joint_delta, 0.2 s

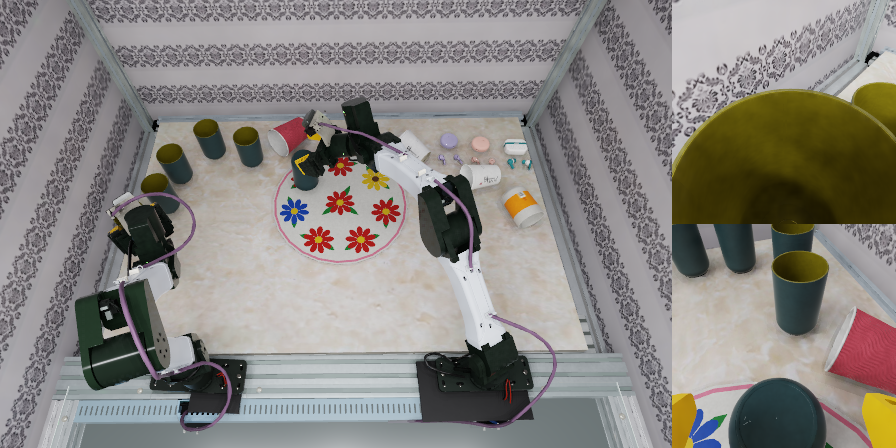R joints 27 141 120 -13 -39 -23, 521 84 139, 27 86 -44, 95 -30 -1, 87. L joints 20 76 23 29 -22 -10, 323 476 129, 68 63 -37, 67 -74 -1, 68. Camera -162 -1 955, 50 1 -87, 0 -100 -1

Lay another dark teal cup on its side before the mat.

R500500500500500500501 L500496502495499498494
